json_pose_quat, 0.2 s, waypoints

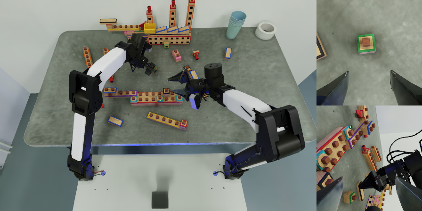R 330 -63 167, 27 90 -35, 21 30 93, 65. L 497 59 81, 36 -27 -89, -62 -79 -1, 54. Camera -125 -9 823, 48 1 -88, -1 -100 -1
{"right": {"position": [0.330, -0.063, 0.167], "rotation": [0.051, 0.169, 0.804, 0.567], "gripper": 0.065}, "left": {"position": [0.497, 0.059, 0.081], "rotation": [0.071, 0.919, -0.320, 0.221], "gripper": 0.054}}

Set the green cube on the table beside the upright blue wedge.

{"right": {"rotation": [0.052, 0.170, 0.804, 0.567], "gripper": 0.066}, "left": {"position": [0.512, 0.052, 0.065], "rotation": [0.071, 0.925, -0.286, 0.239]}}
